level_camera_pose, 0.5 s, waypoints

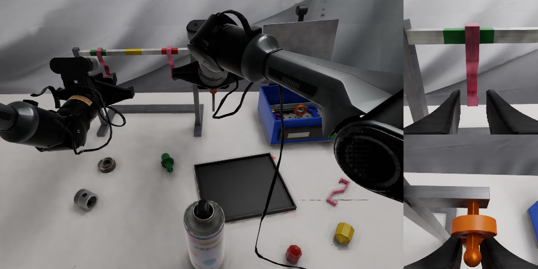R 10 327 526, 1 74 67, 100 1 -3, 15. L -239 318 549, 4 11 99, 100 1 -4, 25. Camera 480, -3 68 73, 100 5 0
R503582382501574567600501497015 L440580387504511599600501496025

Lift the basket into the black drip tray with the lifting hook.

R502581381503574567600501495005 L440577383504508600600500496026
